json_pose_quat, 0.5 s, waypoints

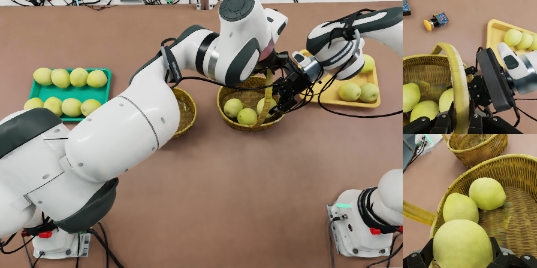R 374 -225 91, -36 68 -64, 91 9 -41, 78. L 406 -193 272, 19 -42 -89, -4 -91 42, 21. Camera -53 20 938, 35 1 -94, -1 -100 -1
{"right": {"position": [0.374, -0.225, 0.091], "rotation": [0.407, -0.666, -0.615, -0.109], "gripper": 0.078}, "left": {"position": [0.406, -0.193, 0.272], "rotation": [0.215, 0.972, 0.002, 0.098], "gripper": 0.021}}

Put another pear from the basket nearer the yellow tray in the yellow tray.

{"right": {"position": [0.424, -0.340, 0.149], "rotation": [0.363, -0.719, -0.592, -0.039], "gripper": 0.038}, "left": {"position": [0.405, -0.192, 0.272], "gripper": 0.000}}
